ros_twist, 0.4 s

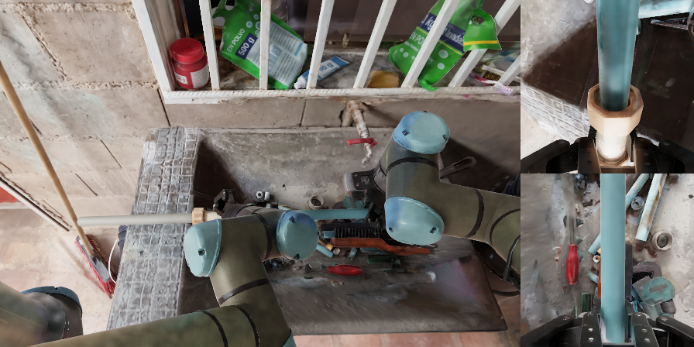R 391 -272 207, 3 -4 -100, 100 -1 3, 26. L 389 95 201, 43 52 -74, -86 -1 -51, 32. Camera 78 2 892, 53 -2 -85, -2 -100 2

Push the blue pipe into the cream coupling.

right_twist: {linear: {x: 0.000, y: 0.002, z: 0.000}, angular: {x: 0.00, y: -0.12, z: 0.01}}
right_gripper: {position: 0.000}
left_twist: {linear: {x: 0.002, y: 0.002, z: 0.000}, angular: {x: 0.00, y: 0.00, z: 0.00}}
left_gripper: {position: 0.000}
